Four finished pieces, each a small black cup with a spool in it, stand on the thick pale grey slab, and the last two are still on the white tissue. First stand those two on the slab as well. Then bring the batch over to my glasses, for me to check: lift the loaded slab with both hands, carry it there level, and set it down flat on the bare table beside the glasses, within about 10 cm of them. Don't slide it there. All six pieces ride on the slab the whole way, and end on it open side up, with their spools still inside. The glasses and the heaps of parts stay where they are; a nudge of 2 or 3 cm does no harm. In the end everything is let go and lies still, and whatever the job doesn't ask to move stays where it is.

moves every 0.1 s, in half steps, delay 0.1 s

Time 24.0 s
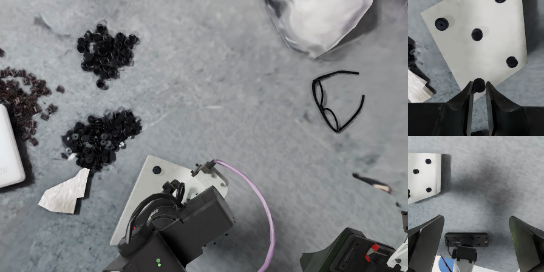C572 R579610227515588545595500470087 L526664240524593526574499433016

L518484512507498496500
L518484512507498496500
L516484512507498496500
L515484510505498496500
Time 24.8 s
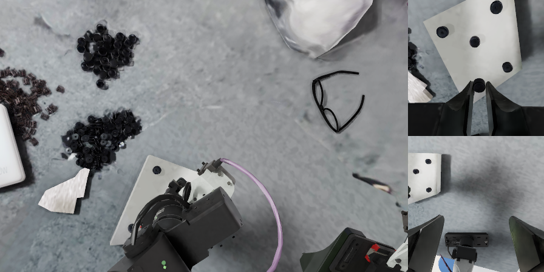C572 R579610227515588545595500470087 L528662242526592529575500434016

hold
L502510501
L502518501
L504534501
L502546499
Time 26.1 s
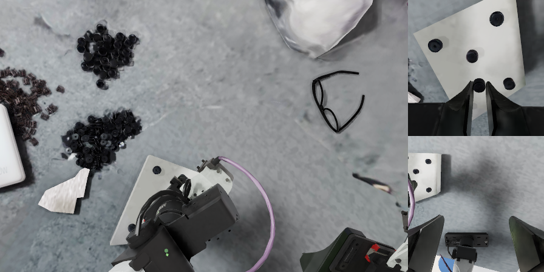C572 R579610227515588545595500470087 L531670244527591531575500434016

L485534490
L487532489
L485528490
L485524490495500505500
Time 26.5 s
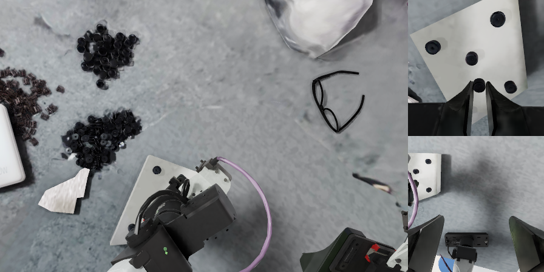C572 R579610227515588545595500470087 L531672244528591531575500434016

L485522490495500505500
L484520488495500505500
L484520488495500505500
L485516490
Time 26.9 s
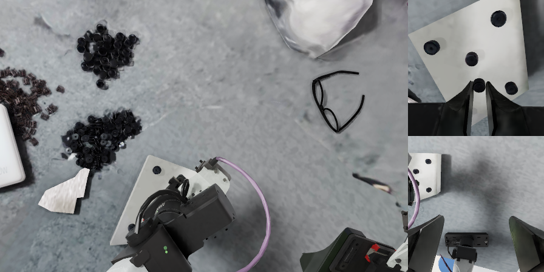C572 R579610227515588545595500470087 L530673243527591530575500434016

L490510492
L495504497
hold
hold
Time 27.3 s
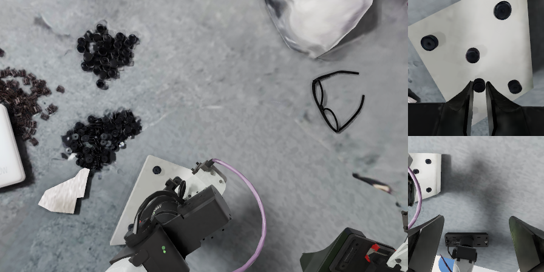C572 R579610227515588545595500470087 L529675243526592529575500434016

hold
R495510505499504502500 L498502499500500500518
R491520511497508503500 L498502499500500500518
R481544522494518508500 L500500500500500500513
R472560535494526510500
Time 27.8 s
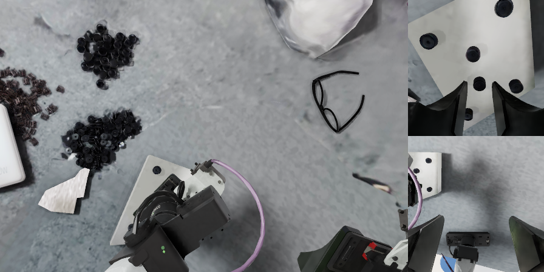C572 R578612227514589543595501468087 L529675242525592529575500434033

R478554533496526509500 L502496501
R481552538498532507500 L502488501
R481554543500536506500 L500482500
R475566546496536509500 L500474500
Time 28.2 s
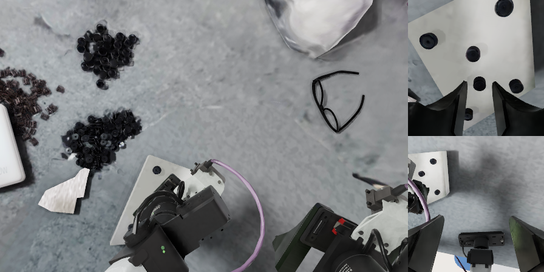C572 R574620230512592538592505460087 L529676242525592529575500434034

R474574549494538510500 L495452495501502498500
R476576550494540510500 L490430492503502495500
R474574551494540510500 L489412491504504493500
R474574551495542512500 L484422486510508485540
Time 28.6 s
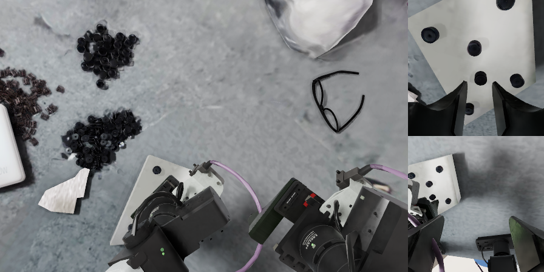C572 R567633236511595530583508445087 L527673241524593528575501434034

R472576549495542512500 L474446480516514481540
R471576547494540510500 L464472475518518481538
R469576546492540510500 L466494474519520480514
R469576548492540510500 L478500481522522475508
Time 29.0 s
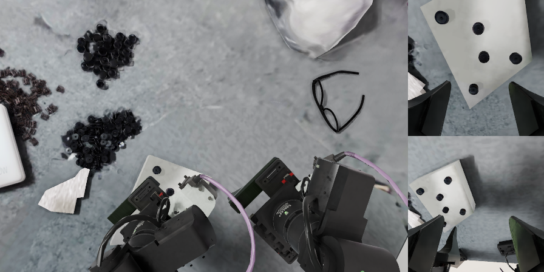C572 R563643242509596525573511433087 L523666238531589533574500432078

R468578544492538510500 L488498487523524471500
R468578542492538510500 L495494489525524470500
R469572538492536510500 L501490496525522470500
R472564535492532510500 L504486499524520473500
